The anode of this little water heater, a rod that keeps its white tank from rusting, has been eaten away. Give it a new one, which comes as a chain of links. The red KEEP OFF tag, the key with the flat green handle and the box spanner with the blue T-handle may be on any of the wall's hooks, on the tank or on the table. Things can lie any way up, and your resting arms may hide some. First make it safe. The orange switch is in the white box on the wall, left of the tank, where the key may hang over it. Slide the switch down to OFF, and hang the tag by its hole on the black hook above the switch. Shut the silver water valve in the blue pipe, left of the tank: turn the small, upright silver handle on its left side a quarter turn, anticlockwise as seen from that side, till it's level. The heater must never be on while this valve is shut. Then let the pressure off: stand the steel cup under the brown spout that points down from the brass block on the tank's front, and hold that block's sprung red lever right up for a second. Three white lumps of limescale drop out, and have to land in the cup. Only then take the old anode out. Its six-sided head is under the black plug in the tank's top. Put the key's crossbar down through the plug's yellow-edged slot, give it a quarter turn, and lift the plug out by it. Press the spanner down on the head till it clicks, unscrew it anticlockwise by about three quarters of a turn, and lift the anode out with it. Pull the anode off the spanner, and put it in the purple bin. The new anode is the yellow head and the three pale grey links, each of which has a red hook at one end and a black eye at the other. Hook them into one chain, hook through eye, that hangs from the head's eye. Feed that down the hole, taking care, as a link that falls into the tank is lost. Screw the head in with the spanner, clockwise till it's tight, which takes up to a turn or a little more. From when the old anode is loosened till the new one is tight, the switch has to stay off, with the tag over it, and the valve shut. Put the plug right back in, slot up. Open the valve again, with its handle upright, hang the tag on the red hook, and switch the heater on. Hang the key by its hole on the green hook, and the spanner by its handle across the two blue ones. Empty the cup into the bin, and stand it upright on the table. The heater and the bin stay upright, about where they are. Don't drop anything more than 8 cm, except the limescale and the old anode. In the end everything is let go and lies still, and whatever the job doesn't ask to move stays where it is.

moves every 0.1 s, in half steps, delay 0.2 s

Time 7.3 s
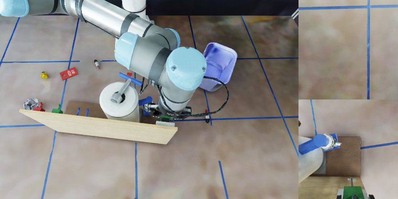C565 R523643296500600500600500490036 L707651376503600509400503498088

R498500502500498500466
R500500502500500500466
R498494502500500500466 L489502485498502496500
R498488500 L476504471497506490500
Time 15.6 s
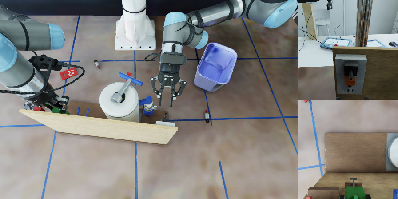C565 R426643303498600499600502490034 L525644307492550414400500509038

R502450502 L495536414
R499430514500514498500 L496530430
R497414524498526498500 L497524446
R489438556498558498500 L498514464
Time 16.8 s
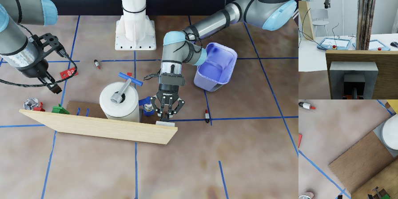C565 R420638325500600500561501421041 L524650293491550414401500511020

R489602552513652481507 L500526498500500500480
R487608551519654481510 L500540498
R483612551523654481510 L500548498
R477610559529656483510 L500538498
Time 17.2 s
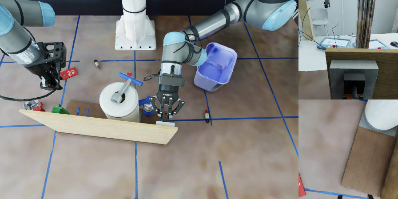C565 R419648332507600502504502400044 L524652293491550414401500511020

R473608565533656484507 L500526498
R466604572539656486509 L500514498
R460600580543656488507 L500506498
R451596590549658491509
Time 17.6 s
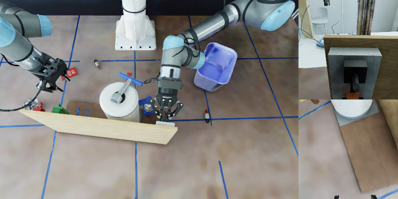C565 R416661338517598506446514417052 L524657293491550414401500511020

R445590597552658493507
R438584605558658495508
R432578613562658497506
R424570620568656500509
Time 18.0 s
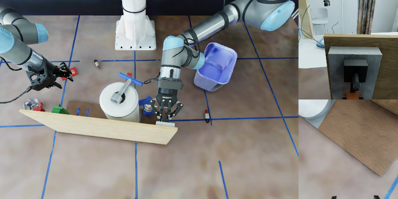C565 R411672348526596510410528466059 L524657293491550414401500511020

R417564628572656502507
R407556637578658506509
R398550645584658510507
R401540639581646512507
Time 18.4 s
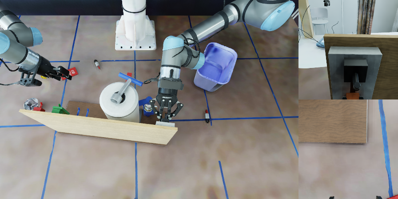C565 R403680360534593516408529527066 L524657293491550414401500511020

R405532631577632512505
R427522602559600511500
R448512571542568508500
R470506542526540505500
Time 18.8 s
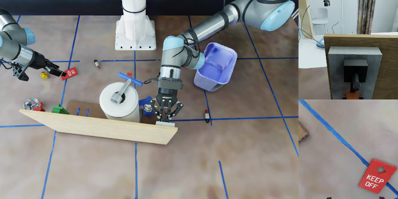C565 R393684375541588522436510577072 L524657293491550414401500511020

R485502521514520503500
R493500510506510500500
R498500504
hold
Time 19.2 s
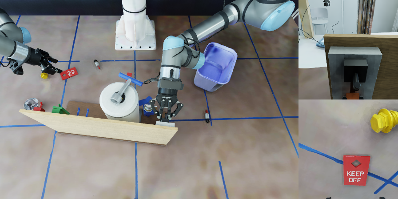C565 R389685380543587525450500587073 L524657293491550414401500511020

hold
hold
hold
hold
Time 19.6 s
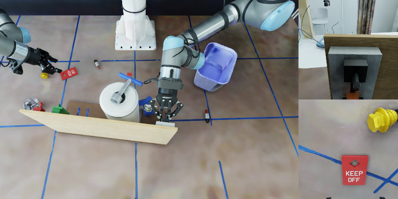C565 R389685380544587524451500587073 L524657293491550414401500511020

hold
hold
R500520502 L500502500500500500517
R502542504 L500502500500500500517
R504574506 L500502500500500500517
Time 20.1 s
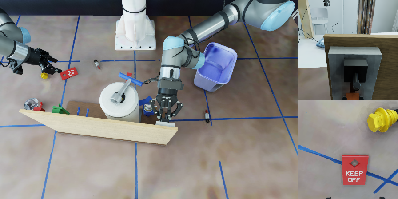C565 R389685380544587524451500587073 L524657293491550414401500511020

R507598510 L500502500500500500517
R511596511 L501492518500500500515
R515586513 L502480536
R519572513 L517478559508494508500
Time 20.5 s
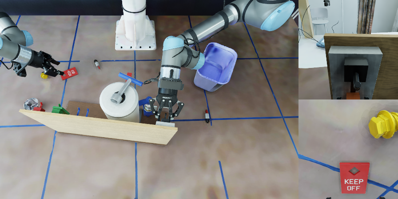C565 R389694381544587524451500587073 L524657293491550414401500511037

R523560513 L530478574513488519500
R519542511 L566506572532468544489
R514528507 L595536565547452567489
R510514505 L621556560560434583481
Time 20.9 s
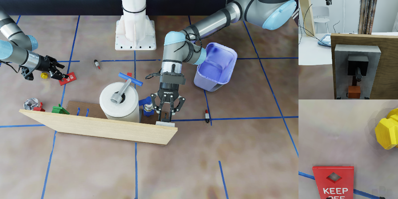C565 R391703382544587524451500587073 L526655300491552415400495507037

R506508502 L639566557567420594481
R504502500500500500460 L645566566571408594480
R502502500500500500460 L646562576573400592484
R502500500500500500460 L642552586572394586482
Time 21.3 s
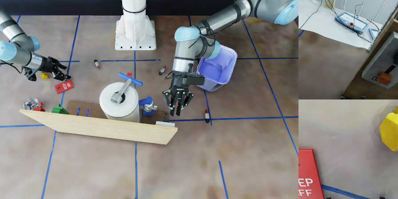C565 R392705383544587524451500587073 L541662307491569428411463475021

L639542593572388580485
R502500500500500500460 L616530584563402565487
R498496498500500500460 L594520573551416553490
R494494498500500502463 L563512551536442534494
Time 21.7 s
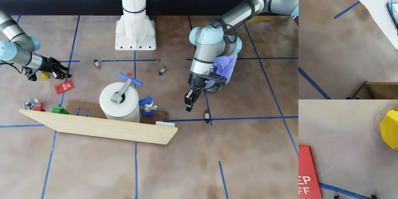C565 R393704383544586525451500587037 L558669317490585448448451430006

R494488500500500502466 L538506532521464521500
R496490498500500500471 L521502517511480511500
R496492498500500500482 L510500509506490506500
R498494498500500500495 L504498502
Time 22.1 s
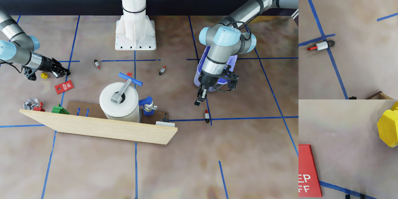C565 R392703383543587525451500587006 L565670323489590459473457414000

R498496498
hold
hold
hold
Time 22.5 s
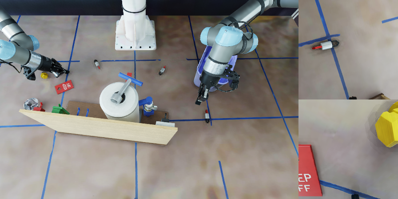C565 R392703383543587525451500587000 L566670324489591459475458413000

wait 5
R500478500500500500515
R500454500500500500515
R497440480500500500533
R494432460500500500533
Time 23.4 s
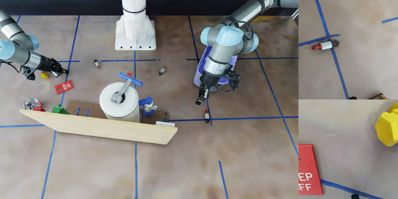C565 R392701383543587525451500587000 L566670323489591459475458413000

R488440429500498500540
R483450403500498500534
R482460391500498500540
R480466385500498500530
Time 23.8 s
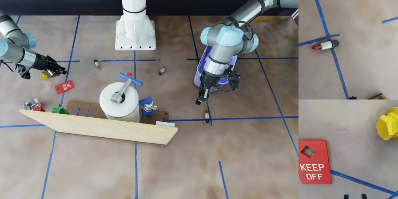C565 R390694378543587525450500587033 L566670323489591459475458413000

R481474395500498500531
R483478407500498500523
R488484427500498500518
R491490445500500500511
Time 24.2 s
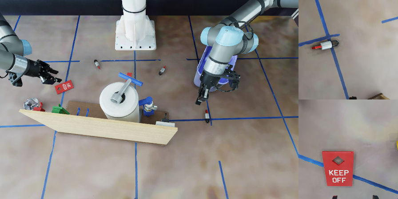C565 R388690364543587525449500586063 L566670323488591459475458413000

R494494466500500500507
R497498480
R499500488
R500500494
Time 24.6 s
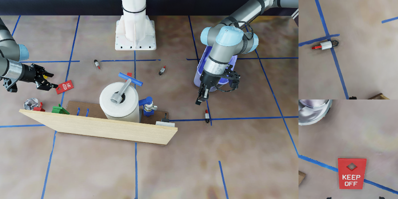C565 R387688358543587525449500586074 L566670323488591459475458413000

hold
hold
hold
R502518500
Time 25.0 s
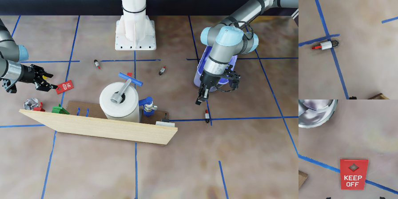C565 R387688358543587525449500586074 L566670323489591459475458413000

R504534502
R510560505500502500500
R514582509
R515582511
R517574513
R519562513
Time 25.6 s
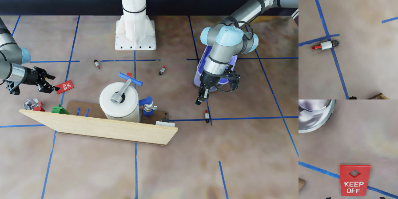C565 R388695358543587525450500586074 L566670323489591459475458413000

R519552513
R515538511
R512524507
R508514504
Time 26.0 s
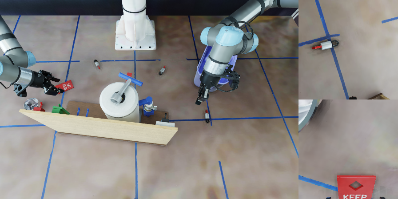C565 R390703359543587525450500587074 L566670323489591459475458413000

R504508504
R502506502500502500460
R502504502500502500460
R502502502500502500460
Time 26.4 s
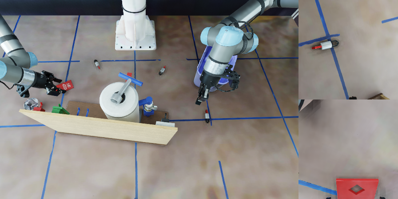C565 R391704360543587525450500587074 L566670323489591459475458413000

hold
R500502502500500500460
R500502502500500500460
R500502502500500500460
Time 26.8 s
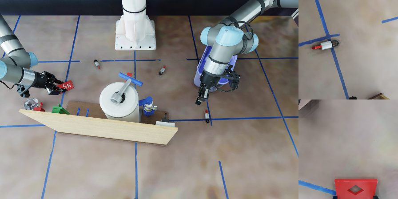C565 R391704360543587525451500587055 L566670323489591459475458413000

R500502502500500500460
hold
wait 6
R500470502
R498438502
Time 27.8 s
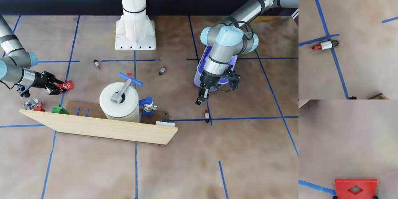C565 R391704360544587524451500587055 L566670323489591459475458413000

R516394501496494502490
R534356498492488506490
R580346498481472513490
R620344500471460521490
R654350500460448528490
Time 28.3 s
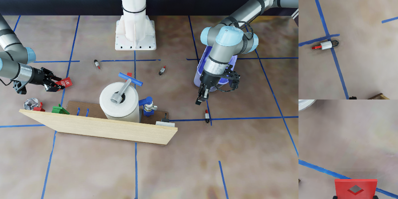C565 R394692360541588524448501585055 L566670323489591459475458413000

R678354503454438532490
R692358504450434535490
R696358504450430535490
R700362504448432535490
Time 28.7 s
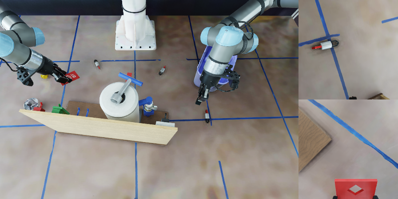C565 R413675359526595516431507572055 L566670323489591459475458413000

R702364503448432535490
R706372497448438535490
R711380493448442533490
R715392485448448529490
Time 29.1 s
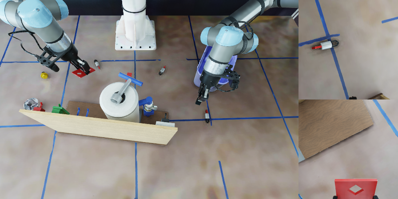C565 R438659359509600500412508547055 L566670323489591459475458413000

R719402479450454527490
R726416472451462523490
R728426464451468521490
R735440458449476517490
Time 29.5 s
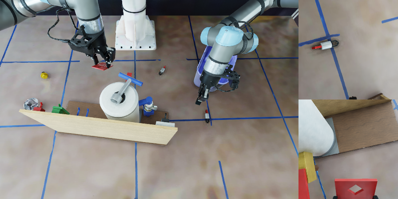C565 R464647357498598479404504526055 L566670323489591459475458413000

R737450452449480515490
R741458449449484511490
R741464447449488509490
R728470434449490509490
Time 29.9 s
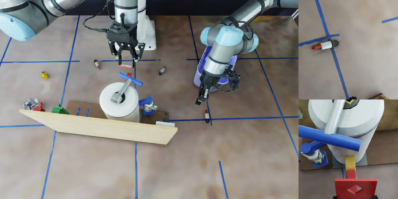C565 R492641351494591459401501516055 L566670323489591459475458413000

R710474421448492507490
R662482392446494507490
R619488366442496507490
R569494335440496507490
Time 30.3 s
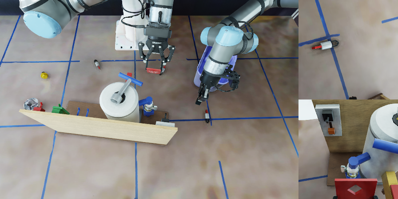C565 R518639343493580440401500512055 L566670323489591459475458413000

R534500316438498507490
R508520318448500505490
R491536327460500504490
R487544363474500503490
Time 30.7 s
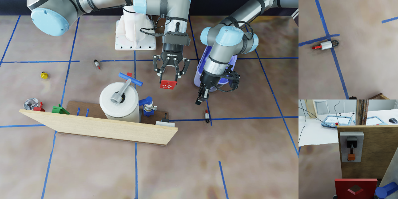C565 R527639323492562422401500510055 L566670323489591459475458413000

R486544393486500501490
R490532429492500500490
R492518458
R497506476
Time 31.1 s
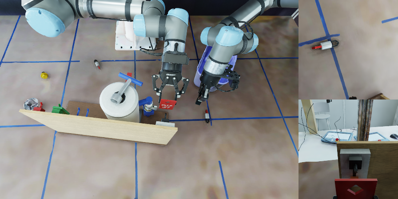C565 R525645308491554416401500510055 L566670323489591459475458413000

R499500486
R499496490
R500494492
R500494494
